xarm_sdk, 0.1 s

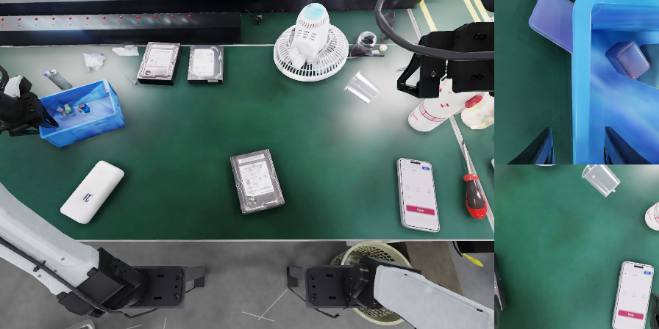R 275 -270 305, 46 1 -89, 1 -100 0, 98. L 373 516 36, 17 -1 -99, 41 -91 8, 35. Camera 51 -7 555, 38 0 -93, 0 -100 -1
right.set_servo_cartesian([275.2, -270.2, 304.8, -179.8, -27.2, 0.7])
right.set_gripper_position(850)
left.set_servo_cartesian([372.6, 516.0, 35.5, 175.5, -8.8, 24.9])
left.set_gripper_position(304)

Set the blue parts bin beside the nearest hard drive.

left.set_servo_cartesian([380.5, 519.8, 27.9, 176.0, -10.2, 24.3])
left.set_gripper_position(0)
